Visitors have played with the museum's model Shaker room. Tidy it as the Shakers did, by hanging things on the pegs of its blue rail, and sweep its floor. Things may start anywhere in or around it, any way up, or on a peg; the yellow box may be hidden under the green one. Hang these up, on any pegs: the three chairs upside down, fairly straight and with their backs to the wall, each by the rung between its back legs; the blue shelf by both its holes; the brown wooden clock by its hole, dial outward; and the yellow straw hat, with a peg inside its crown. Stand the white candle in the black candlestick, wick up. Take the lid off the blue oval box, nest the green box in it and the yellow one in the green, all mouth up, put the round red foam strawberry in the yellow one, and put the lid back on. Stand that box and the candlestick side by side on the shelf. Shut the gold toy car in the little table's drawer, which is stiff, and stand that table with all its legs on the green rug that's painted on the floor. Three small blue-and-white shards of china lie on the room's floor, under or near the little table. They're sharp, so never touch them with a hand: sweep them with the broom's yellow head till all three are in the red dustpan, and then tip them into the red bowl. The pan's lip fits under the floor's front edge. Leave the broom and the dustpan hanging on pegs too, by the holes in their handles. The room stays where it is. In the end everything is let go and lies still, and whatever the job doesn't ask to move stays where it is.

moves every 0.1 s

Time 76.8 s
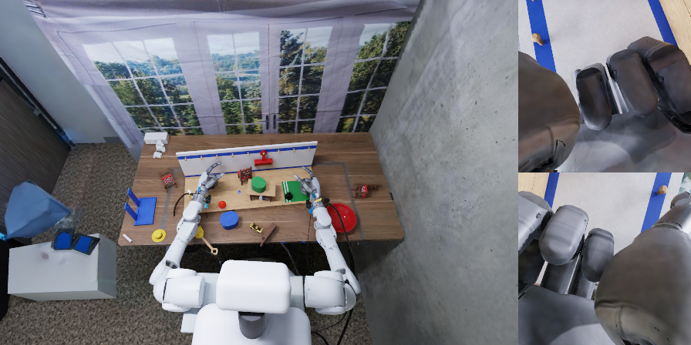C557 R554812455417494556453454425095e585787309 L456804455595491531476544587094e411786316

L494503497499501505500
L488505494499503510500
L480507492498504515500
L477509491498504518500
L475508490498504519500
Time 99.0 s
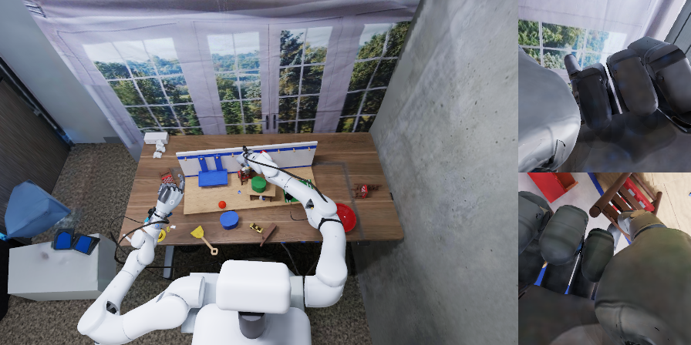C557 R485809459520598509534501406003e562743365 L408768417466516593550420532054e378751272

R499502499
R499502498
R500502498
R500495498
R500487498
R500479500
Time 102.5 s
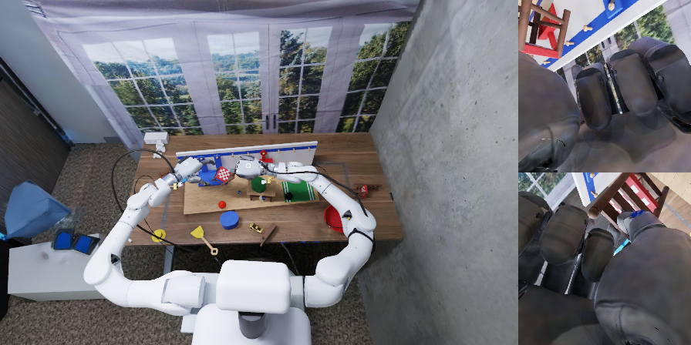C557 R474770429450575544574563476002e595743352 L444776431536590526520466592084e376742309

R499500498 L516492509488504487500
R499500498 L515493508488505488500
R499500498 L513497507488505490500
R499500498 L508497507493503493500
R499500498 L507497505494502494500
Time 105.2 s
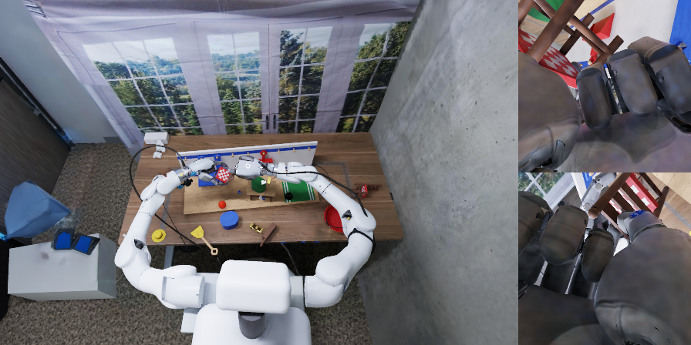C557 R474770428450575543574563476002e595743352 L459785433561578488526495596069e388759326

L502497499500500500460
L500499499500500500460
L499499499501500500460
L499499499501500500460
L500499499500500500460
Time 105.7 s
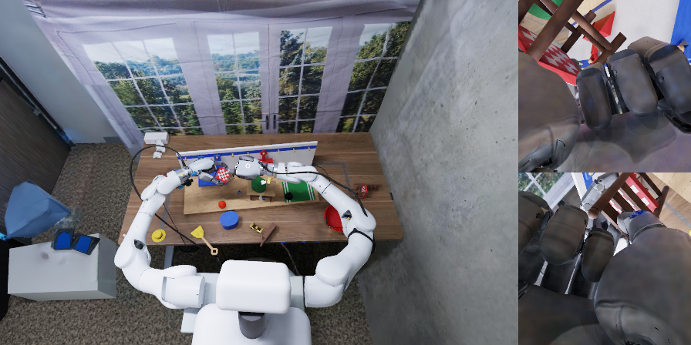C557 R473770428450575543574563477002e595743352 L459784433561578488526495596062e387759326

hold
hold
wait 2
R500500500500501500514
R500500501500501500511
R501500500500500500506
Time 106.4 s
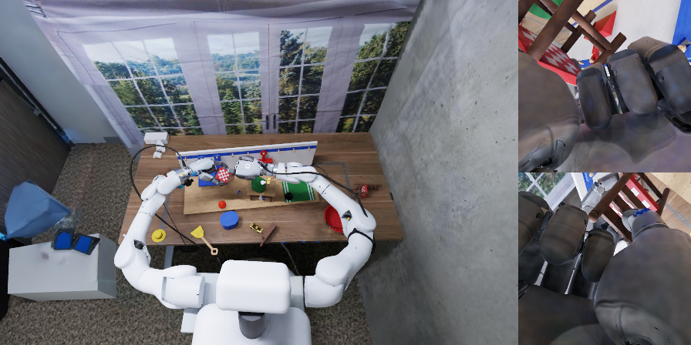C557 R473770428451575544574563476009e595743352 L460784432561578488526495596062e387759326

hold
hold
hold
R503497501500500500511
R504495502500500500511
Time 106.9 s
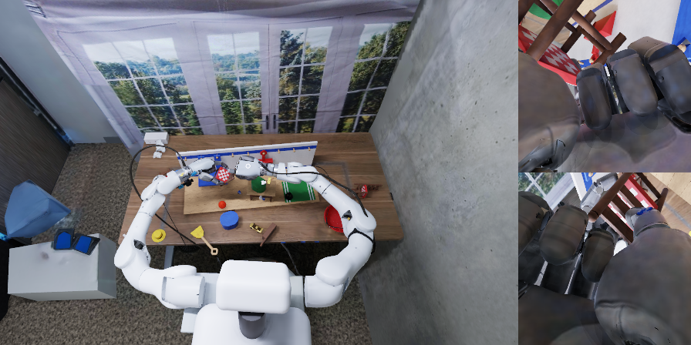C557 R474770428450575543574563476017e596743352 L460784432561578488526495596062e387759326

R507489499500500500505
R508485495
R509481492
R510480489
R506487493
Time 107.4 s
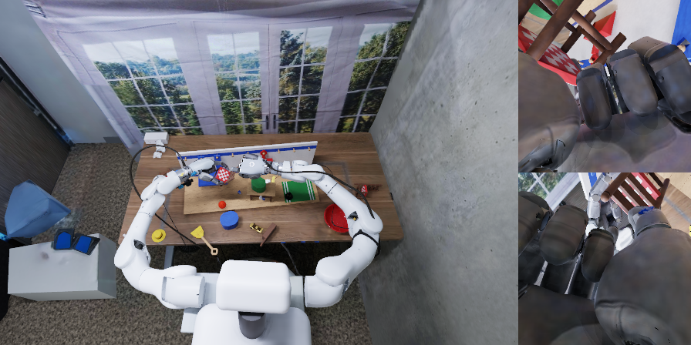C557 R478763425450575543574563475019e600740350 L460784432561578488526495596062e387759326

R502495498
R499499499
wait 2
R498489495498503498500 L496502501504500504490
R497479491495506495500 L493503503508500507490
R497468487493506493500 L492501503510501508490
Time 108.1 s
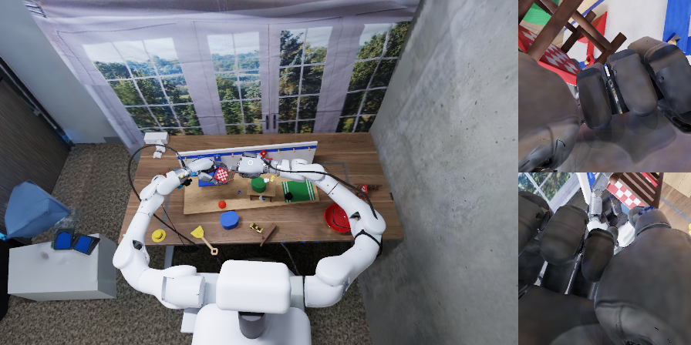C557 R478758423457581541575557467019e601737350 L457785434556583494527489596062e386758325

R499463486493506492500 L492501503511501509490
R500466489495505493500 L493501502509500508490
R503466490495501494500 L494501502508500507490
R507466490494497494500 L493502502509501508490
R508461491495496494500 L493501502510501508490
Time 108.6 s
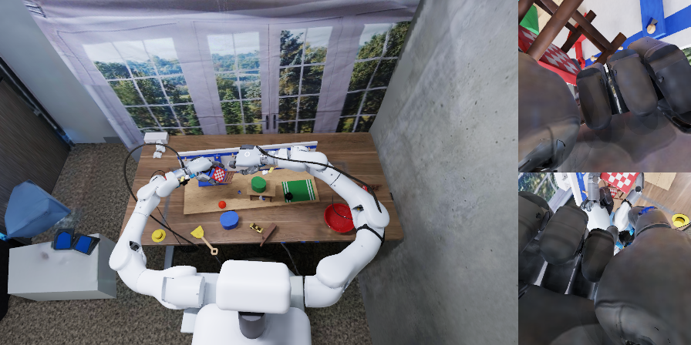C557 R480743416469590529581542458019e600727353 L453787436543590509529477593062e385756323

R505474497498498496500 L496500501506500505490
R510476498502493499500 L495501501507501506490
R517475495502487500500 L491503503510501509490
R515476499502490500500 L493501503508501507490
R514483502507492503500 L492502503510501509490
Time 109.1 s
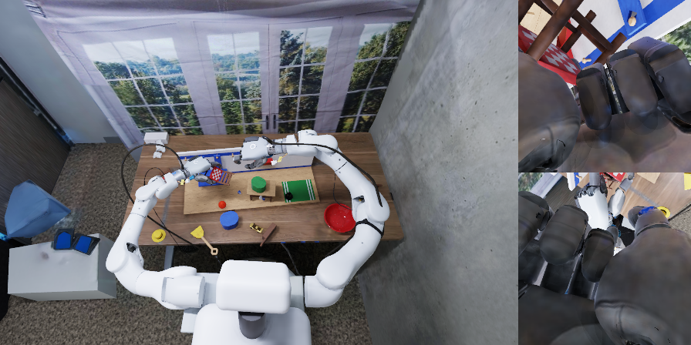C557 R486731414466590527587541472019e599720355 L449788438530592523534467588062e383754321

R516488501511490506500 L489503504513502512490
R518494502513492508500 L487503504514502512490
R518498503514496510500 L487503505514502512490
R518502500515498510500 L487504505514502513490
R520505500515499510500 L487504505514502513490
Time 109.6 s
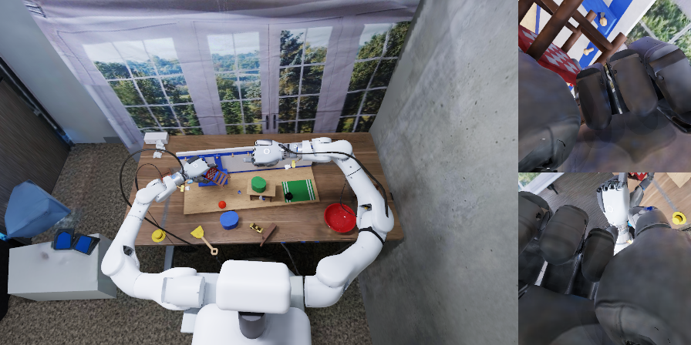C557 R495729415451574546582557494019e604728349 L442790441511587547546454576062e381752318

R524508501515500511500 L487504504513502512490
R529511502515502511500 L487505504513503512490
R532513505513504509500 L488505504512503511490
R533515506511505508500 L489504504511502510490
R525513505508505506500 L492503503509502508490
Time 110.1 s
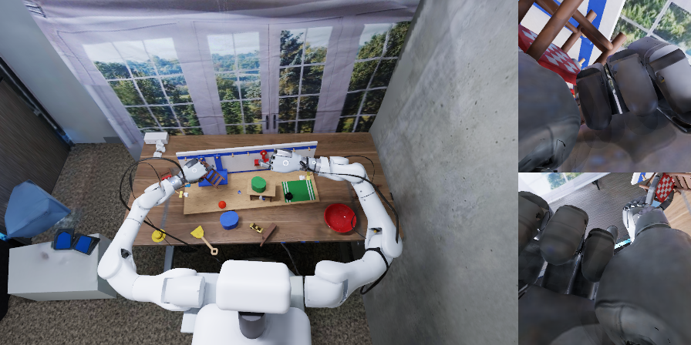C557 R509734418445552566573568507019e613742332 L435791444496575566559448562062e380751315

R525515506507506505500 L493504502508502508490
R528516508508508505500 L491504503509502509490e501506495
R527518508506509505500e513508465 L492504502509502508490e502508495
R526520507505509504500 L493503503509502506490
R528523509505510504500 L492504503509502507490
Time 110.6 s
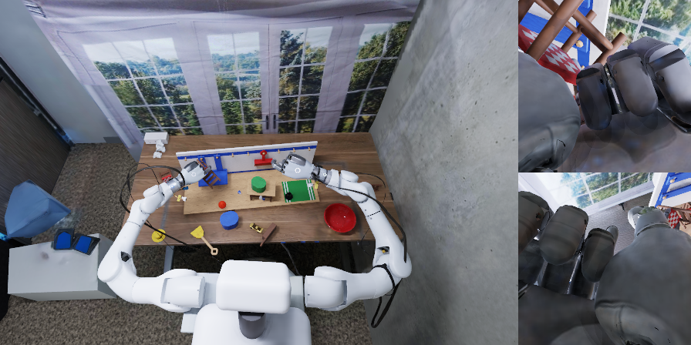C557 R523740423452537580568573507019e618748316 L430792447489561579569448550062e380753313

R527522509505510504500 L491504503508502507490
R528522508503510503500 L492505502508502508490
R529521507503511502500 L491505503509502508490
R531521507503511501500 L491505502508502508490
R519515502501507501500 L495505501504501504490
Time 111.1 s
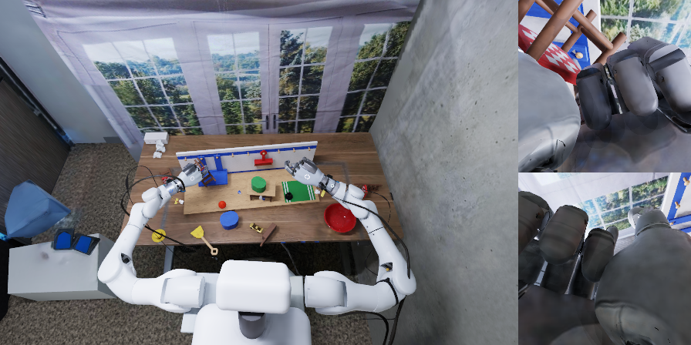C557 R538749427467529590566575500019e619752303 L425794448484546587577451540062e380754311

R520514503500507500500 L496504501505501504490
R526515505502509499500 L493503502508502507490
R532519506502510499500e499509480 L492505502509502508490
R520514502500506500500 L495505501505501504490
R521512502499507500500 L496505500505501504490
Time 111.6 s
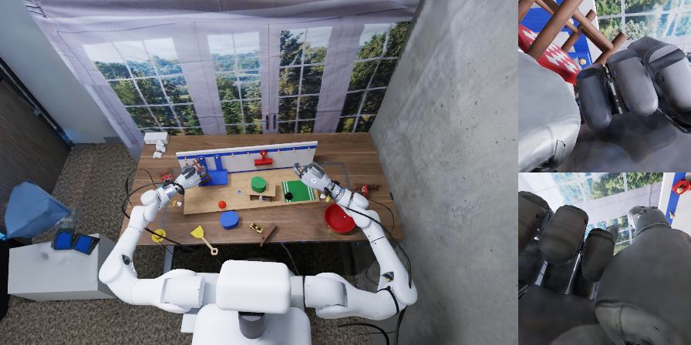C557 R549755429480528594566575493019e619754296 L421794450482532593583455532062e380755311

R528512504501509499500 L493503502508501507490
R533516504501510498500 L492505502508502508490
R522513502500507499500 L496505501504501504490
R522512502499507499500 L495502502505501504490
R528513503500508498500 L493500503508501507490
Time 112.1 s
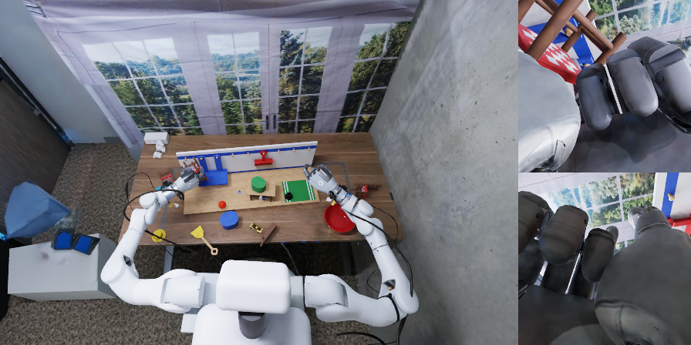C557 R562761431494527596567572484019e619755290 L417795451482518597589462524062e381757311

R533515504500510498500 L492503502509501508490
R522512502500507499500 L496503501505501504490
R521512501500506499500 L496503502505501504490
R528513502500508498500 L494500503508501507490
R535516503499510498500 L492502503509501508490
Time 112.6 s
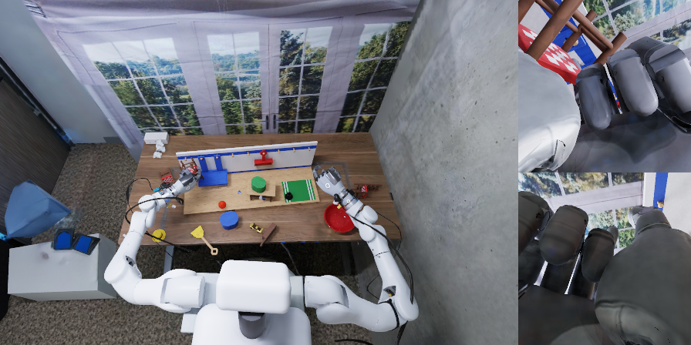C557 R576767432509527596567570474019e618757285 L414796452482502598594471517062e383760312

R522511501499507499500 L496502502505501505490
R522511501500507499500 L496502502505501505490
R526512501500508498500 L495499503508501507490
R529514501499508498500 L494502503507501506490
R522510501500506499500 L497501502505501504490
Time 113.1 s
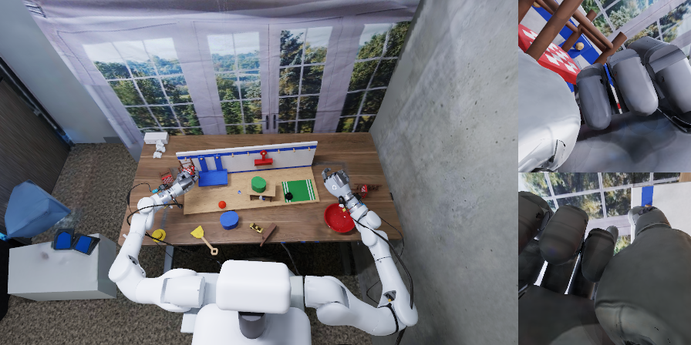C557 R589773433522527594566567466019e617758281 L410797452485489598597480513062e385763314

R518508501500506499500 L497500503505500505490
R515508500500505499500 L498500503506501505490
R512507499500503500500 L498500503505501504490
R510506500499503500500 L499500503504500503490
R509505500499503499500 L499499503503500502490
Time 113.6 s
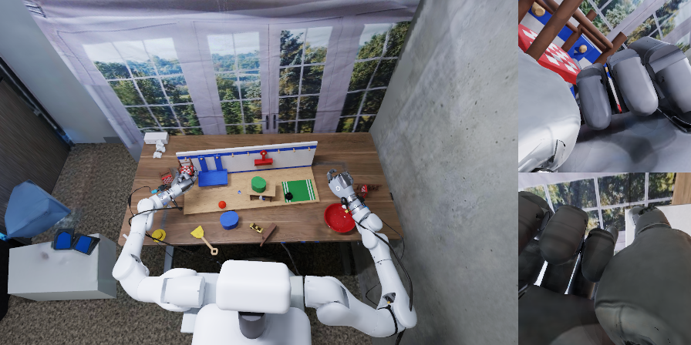C557 R595776433529527592564566461019e616759280 L409797453487479597599487510062e387764316

R507503500 L499500503502500502490
R507503500500502500500 L500500502503500502490
R505502500 L501499502
R502502499 L500500504504500504490
L499499506507501508490
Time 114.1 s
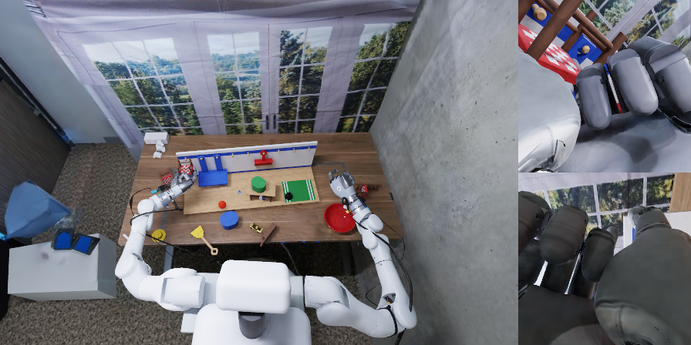C557 R597777433531527591564566459019e616759280 L408797454490472595599494509062e388765317

L499499505505500504490
L500498503
L502498501
L502499501
hold
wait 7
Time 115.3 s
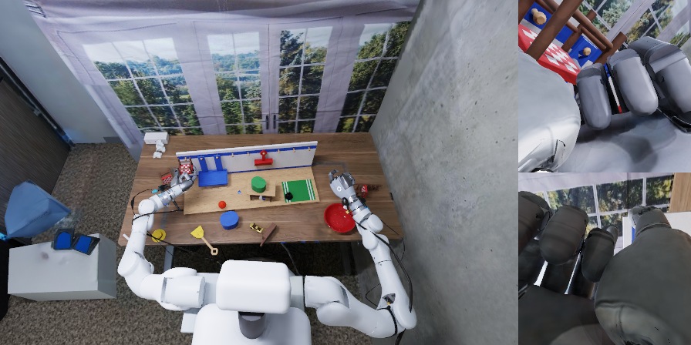C557 R597777433531527591563566459019e616760279 L408797455490469595599495509062e390766320

L499500503
L498500506
L498500507
L499499505
L499499505
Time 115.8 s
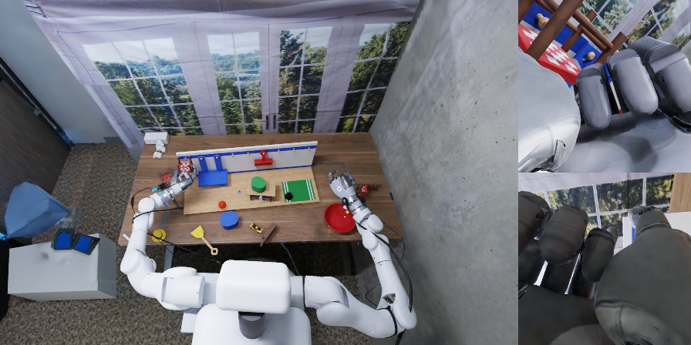C557 R597777433531527591563566459019e616760279 L407797457490469595599495509062e391767322

L499500506
L499500508
L500499506
L500499505
L500500506e502495511
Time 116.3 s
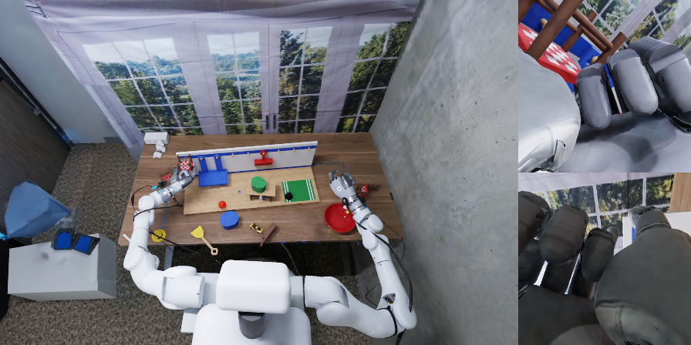C557 R597777433531527591563566459019e616760279 L407797460490469595599494509062e393767326

L500500507e503494514
L499500505
L498502503
L499505502
L501508501
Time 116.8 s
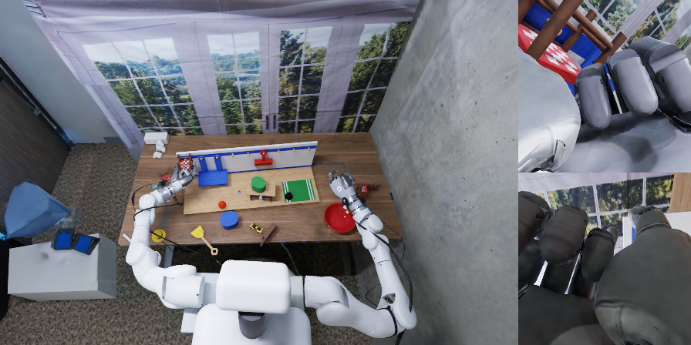C557 R597777433531527591563566459019e616760279 L406798462490469594599495509062e394766329

L501505501
hold
hold
hold
hold
L500500499500501500515
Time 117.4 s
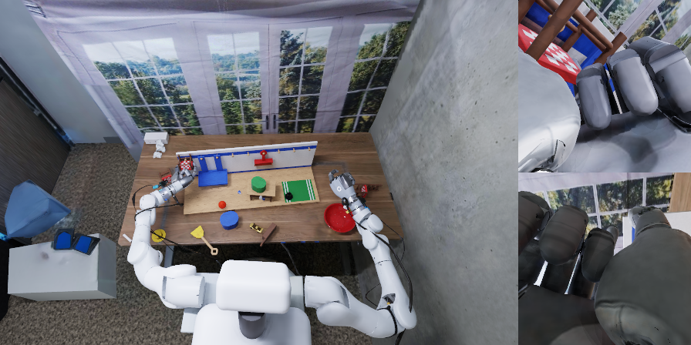C557 R597777433531527591563566459019e616760279 L407799462490469595599495509062e395766330

L500500499500501500515
L499500500500500500512
hold
hold
hold
hold
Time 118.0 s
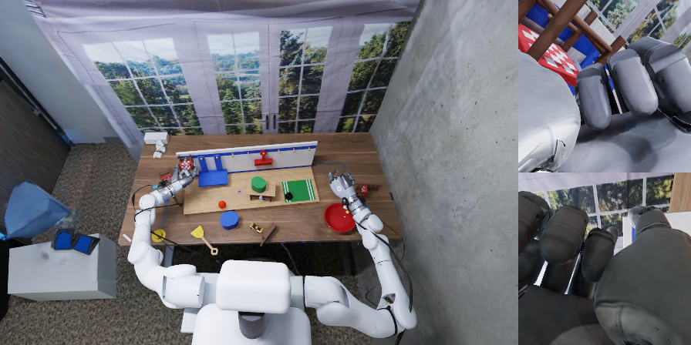C557 R597777433531527591563566459019e616760279 L407799462491469595600495508071e395766330

L500497501500499500514
L500495502500499500514
L501500490500500500507
L500506480
L500515475496499502500
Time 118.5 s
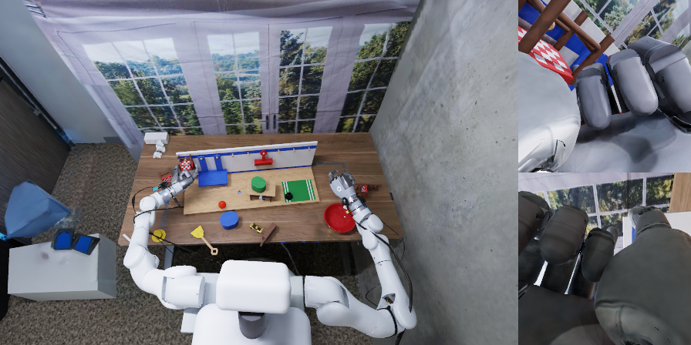C557 R597777433531527591563566459019e616760279 L407798459489469594599494510085e392765325

L499517475493498504500
L494519483488497506500
L488522490484495508500
L485518495485493508494
L485516497485492508494
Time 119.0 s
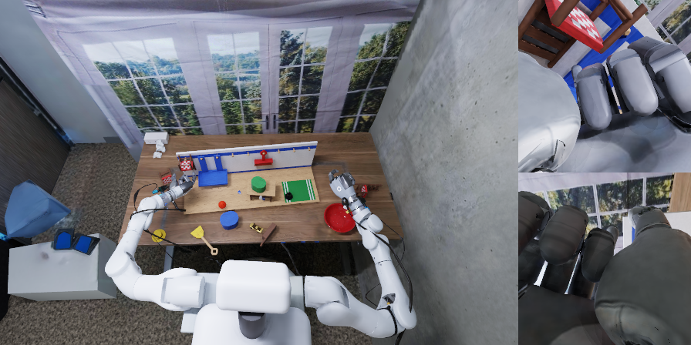C557 R597777433531527591563566459019e616760279 L402809454481489598598509520082e382757315

L485516497485492509486e488475497
L486514496486492509488
L486513496486491508485
L487512495486491508489
L487510494487491508485
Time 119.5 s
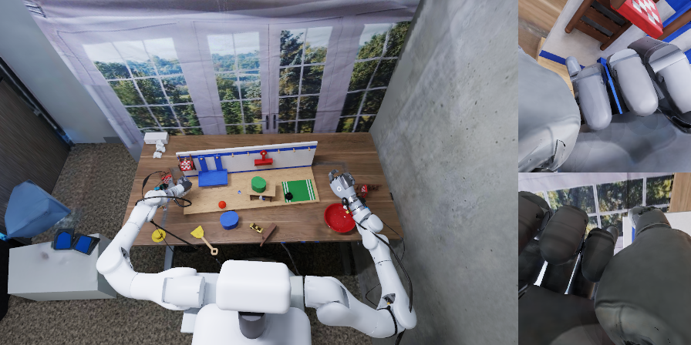C557 R597777433531527591563566459019e616760279 L394818451465511593590530531053e379749316

L487509494488491508490
L487509493487490508486
L488509493487490508489e507507514
L491507494489490507495e509510516
L494507494491491506500
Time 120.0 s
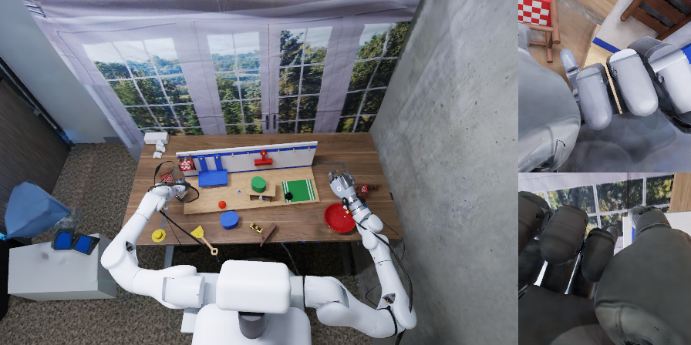C557 R597777433531527591563566459019e616760279 L385825446445524580577552537034e381750322

L496504497494494504500
L497503498495494503500
L494503498494494504500
L495504498495495504500
L497503499496496503500
